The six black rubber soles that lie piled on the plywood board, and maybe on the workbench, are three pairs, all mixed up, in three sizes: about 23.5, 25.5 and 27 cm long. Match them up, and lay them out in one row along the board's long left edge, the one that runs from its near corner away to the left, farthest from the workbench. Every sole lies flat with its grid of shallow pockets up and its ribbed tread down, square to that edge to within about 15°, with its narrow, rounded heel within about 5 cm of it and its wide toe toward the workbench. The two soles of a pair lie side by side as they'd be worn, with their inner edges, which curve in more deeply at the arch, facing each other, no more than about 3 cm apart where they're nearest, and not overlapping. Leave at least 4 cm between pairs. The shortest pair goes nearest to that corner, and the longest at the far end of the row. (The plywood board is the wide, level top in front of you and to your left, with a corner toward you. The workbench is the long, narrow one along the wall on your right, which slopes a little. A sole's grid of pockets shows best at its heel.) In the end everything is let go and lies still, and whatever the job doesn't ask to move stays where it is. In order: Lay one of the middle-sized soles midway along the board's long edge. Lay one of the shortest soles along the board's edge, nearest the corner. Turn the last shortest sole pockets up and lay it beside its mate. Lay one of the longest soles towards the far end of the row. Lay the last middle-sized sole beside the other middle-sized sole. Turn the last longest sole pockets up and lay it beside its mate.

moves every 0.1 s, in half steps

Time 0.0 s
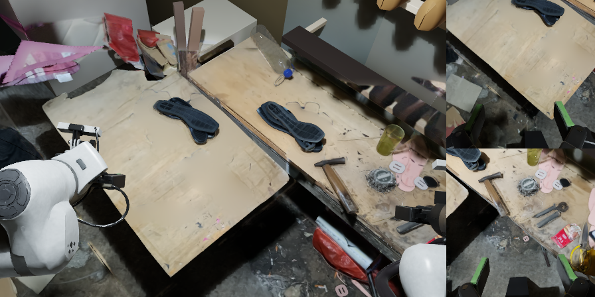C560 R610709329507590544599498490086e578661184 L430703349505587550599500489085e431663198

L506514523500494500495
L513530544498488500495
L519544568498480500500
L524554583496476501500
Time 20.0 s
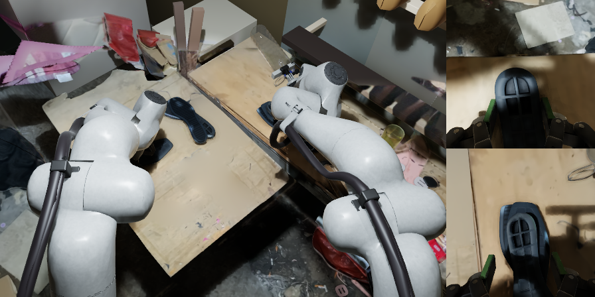C560 R550776446475592531580502559072e575678314 L412800396455584471436492577056e440667323

R501498504
hold
hold
hold
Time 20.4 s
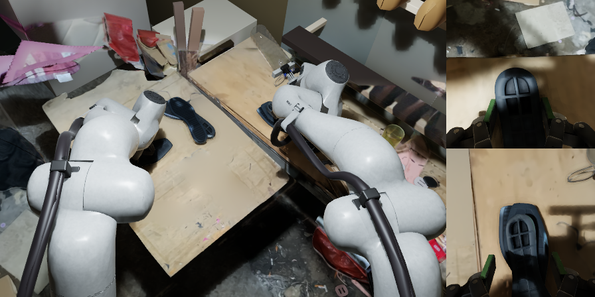C560 R550776446474592531580503560072e575678314 L411800396455584471436493577056e440667323

hold
hold
hold
hold
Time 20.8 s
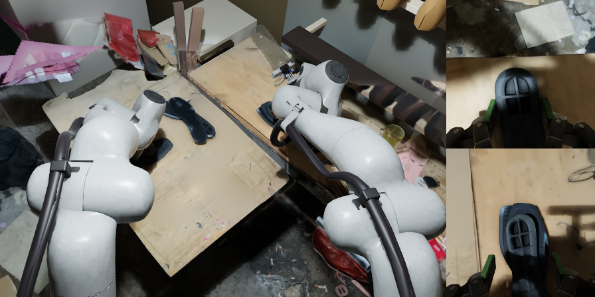C560 R550776446474592531580502560072e575678315 L412799396455585471437493577056e440666323

hold
hold
L500500498500500500516
L500500500500500500516
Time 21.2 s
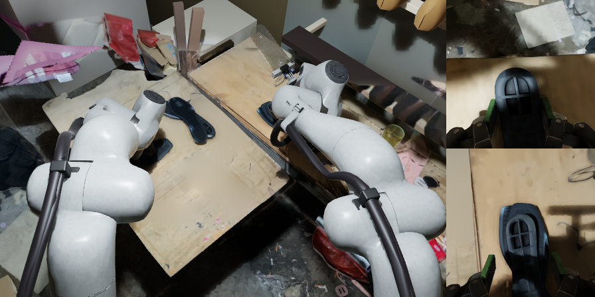C560 R550776446474592531580502560072e575678315 L412799396455585471437493577056e440666323

L500500500500500500516
L500500500500500500511
hold
L500504498
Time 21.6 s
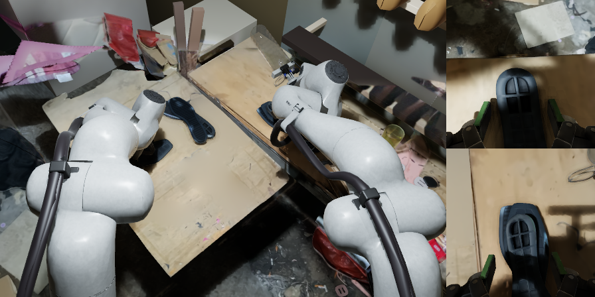C560 R550776446474592531580502560072e575678315 L412799396455585471437493577072e440666323

L500504498
hold
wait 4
R493520507 L505476507
R487542515502498502500 L512450510
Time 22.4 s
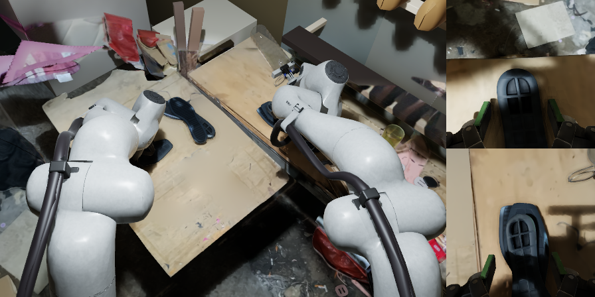C560 R550776446474592530580503560072e575679315 L412798396455585471437493577072e440665322

R483554519 L519422517500504498500
R483560526 L522400518498508498500
R484556532 L521390516495512497500
R490538531 L519402515495524495500
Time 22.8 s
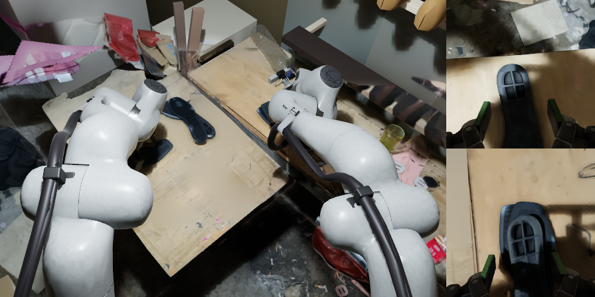C560 R548783446474592529579504561072e575683317 L415787400455586475441493580072e440661318

R493522528 L515420515492536491500
R494510523 L509440513492544489500
R496504521 L504452509490548490500
R497504517 L500458512492552489500
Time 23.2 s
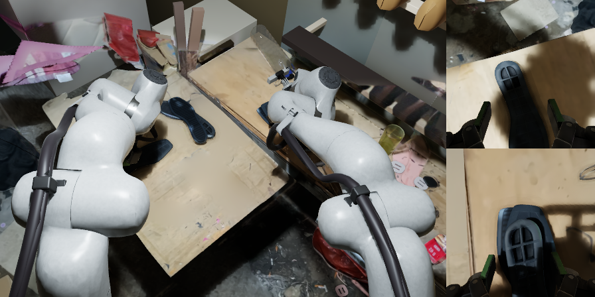C560 R548785448473592530579503561072e574686318 L417778403457588481458500591072e440656313

R497506515 L497460517496554489500
R498508513504500499460 L496460519496556489500
R498506509502500500460 L496460519496556489500
R499504506502500500460 L496458519496556489500
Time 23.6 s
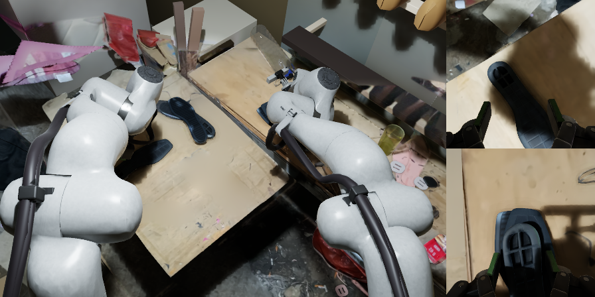C560 R547786449473591531579502561055e574687318 L418773406460591489484504599072e438653309

R500500502500500500460 L498458521498556488500
R500498500500500500460 L498460523498554490500
R500498500500500500460 L498460523498554490500
R500498500500500500460 L500462522496554489500
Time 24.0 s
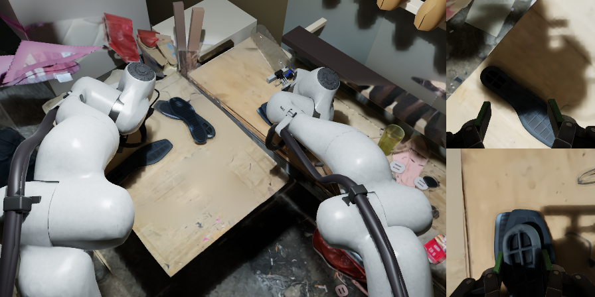C560 R547786450473591531579502561048e574687319 L418768410463593497508506600072e436650306

R500498500500500500460 L502462522496556489500
R498478492 L505464524495554487500
R497460486 L506466523495554485500
R495432474 L508468523495550485500
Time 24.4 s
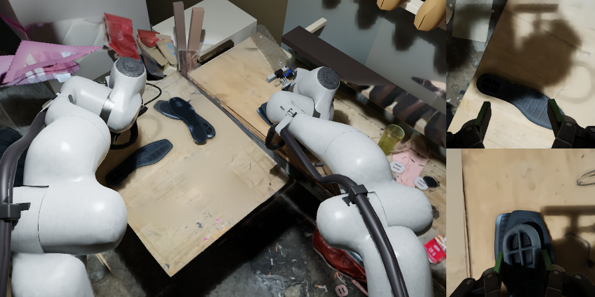C560 R547784450473591532579502561048e574687318 L418763414470595505538507592072e433648303

R493408463 L508470523495548487500
R494412456 L508476519498538488500
R494414446 L508478521498536490500
R496426438492502500490 L506480521498532490500
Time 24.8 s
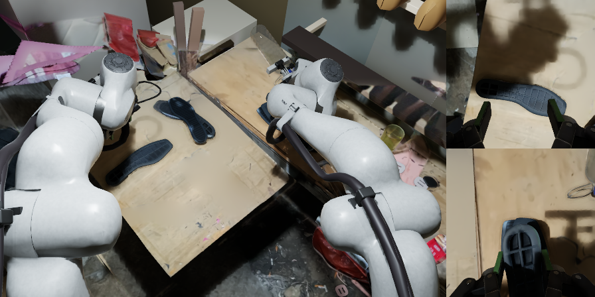C560 R546772450473590535579500562048e574680315 L418759417477597509556506582072e432647302

R496436436490502500490 L506482521498530490500
R498446437489502498490 L506482521498524492500
R500462445489504498490 L507480525498528490500
R503478451489504498490 L507478527496532491500
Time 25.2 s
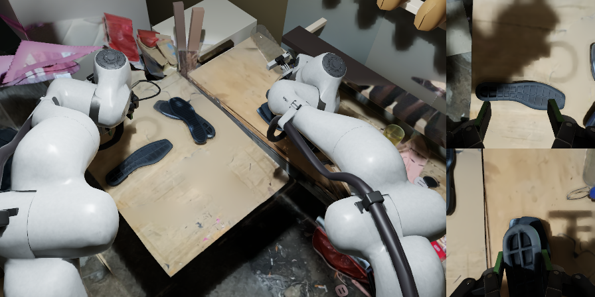C560 R545766448473590535578500562048e575675312 L419758418481598510566505575072e431647301

R504490456490504500490 L508478529496532491500
R505494460490504500490 L503484524497522493500
R505494462490504500490 L504488522497520493500
R505492464492504500490 L506490519497522493500
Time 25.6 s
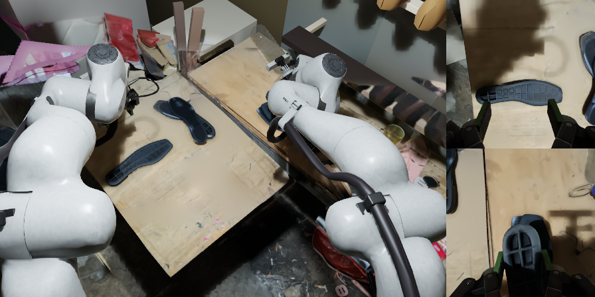C560 R545765446473590533578501562048e575673311 L419755421487598513577502564072e429647301

R504492469492504500490 L506490521494524491500
R505494475494502499490 L505490524494524491500
R503498483 L504494522495518493500
R503502493 L503498516495512495500
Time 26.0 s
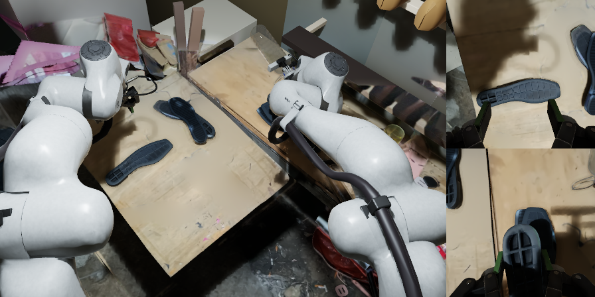C560 R545764442473591531579503561048e575670309 L420753423491599514583500556072e428647301

R500504500 L504502511493506495500
R499506504 L504504509493502497500
R497504507 L504504509493502497500
R498502509 L503504507493500497500
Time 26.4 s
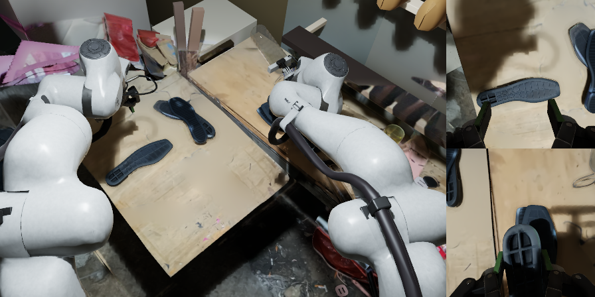C560 R545764441473592530579503561048e575670309 L420753423491599513584500554072e428648302

R500502508 L502504508
R500502508 L499502506
R500502508 L499502504
R500502508
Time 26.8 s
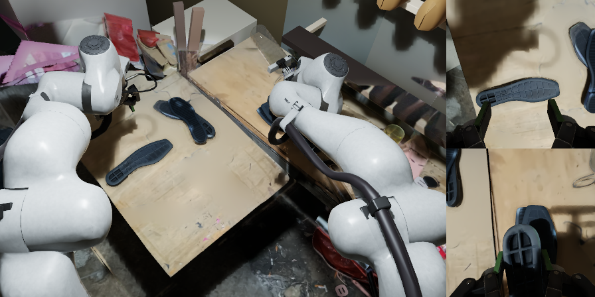C560 R545764441473592530579503561048e575670309 L420753424492599511584500554072e427649304

R500502508
R500502508
R500502508 L502498498
R500500508 L501498496
R499500506 L499498496
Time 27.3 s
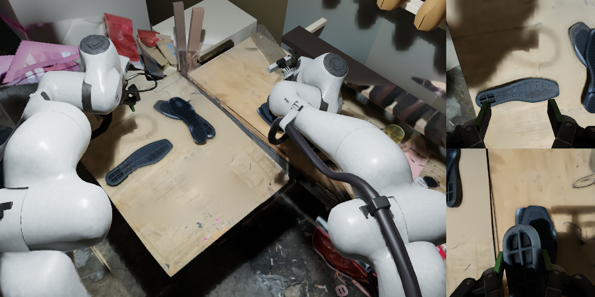C560 R545764442473591530579503561048e574670309 L420753425492599511584500554072e427649304

R499500506 L499498496
L499498496
L499498496
L499498496
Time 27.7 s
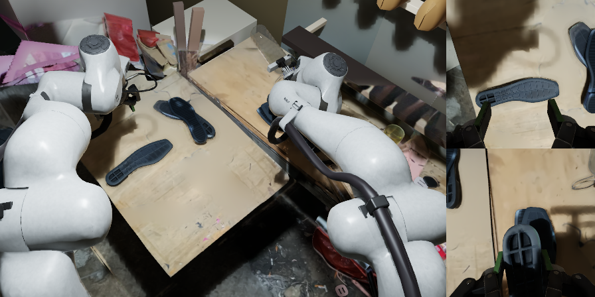C560 R545764442473591531579503561048e574671310 L420753425492599511584500554072e427649304

L499498496
L499498496
L499498496
L499498496
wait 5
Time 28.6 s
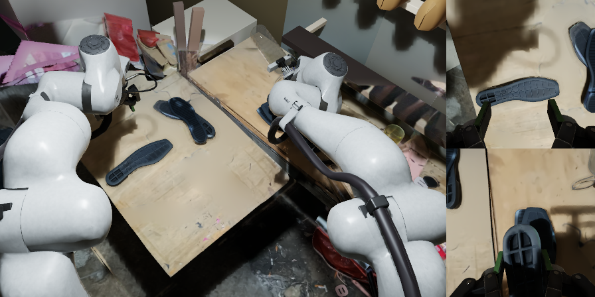C560 R545764443473591531579503561048e574671310 L420753424492599511584500554072e427649304

hold
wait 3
R483496477500492500490
R467492453500484502490
R448488431500474502490
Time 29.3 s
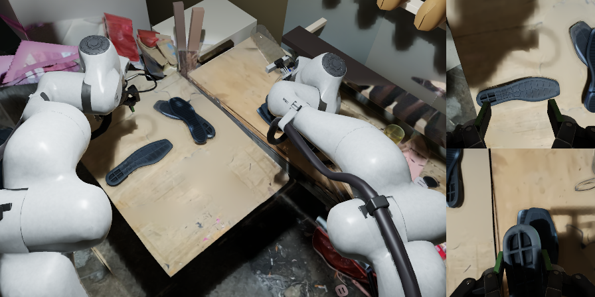C560 R543765441472591530577503564047e574670309 L420753424492599511584501554072e427649304

R440484410501470504490
R438478400501468504490
R457480415501476504490
R459478412501476506490
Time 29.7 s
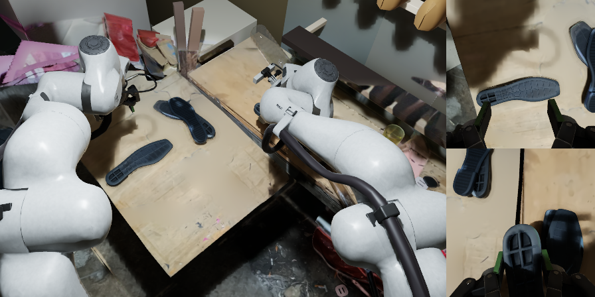C560 R534763432468591525567503574047e574665305 L420753424492599511584501554072e427649304

R456480411501474506490
R449480404502470508490
R460482418501476506490
R459482416501476506490
